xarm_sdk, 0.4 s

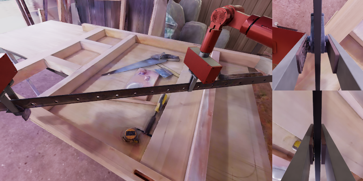R 563 -254 125, -1 4 -100, -98 -21 0, 5. L 417 439 166, -1 6 -100, 98 21 0, 25. Base. Camera 108 -2 532, 73 0 -68, 0 -100 0
right.set_servo_cartesian([563.2, -253.7, 124.9, 179.8, 2.2, -78.1])
right.set_gripper_position(49)
left.set_servo_cartesian([416.7, 439.1, 165.6, 180.0, -3.3, 102.1])
left.set_gripper_position(225)
base.move(0.0, 0.0, 0.0)

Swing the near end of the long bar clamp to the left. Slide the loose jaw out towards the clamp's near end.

right.set_servo_cartesian([562.6, -251.5, 125.6, 180.0, 3.6, -77.9])
right.set_gripper_position(0)
left.set_servo_cartesian([417.0, 436.5, 165.9, 179.9, -2.9, 102.0])
left.set_gripper_position(0)
base.move(11.6, 15.9, -0.8)
